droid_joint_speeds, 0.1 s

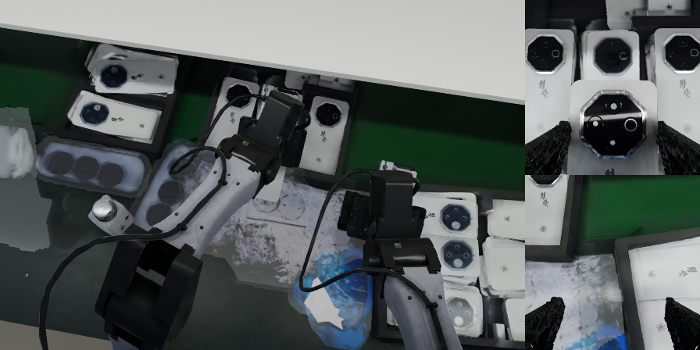R joints 10 91 59 -25 8 12, 395 -157 118, 56 -5 -83, -10 -100 0, 85. L joints -20 122 92 -24 -11 -11, 522 44 93, 60 -3 -80, -9 -100 -2, 74. Camera 102 3 951, 36 5 -93, 15 -99 0

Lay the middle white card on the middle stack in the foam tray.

[0.00, 0.00, 0.00, 0.00, 0.00, 0.00, 0.10, 0.07, 0.60, 0.91, -0.27, 0.05, 0.06, 0.33]
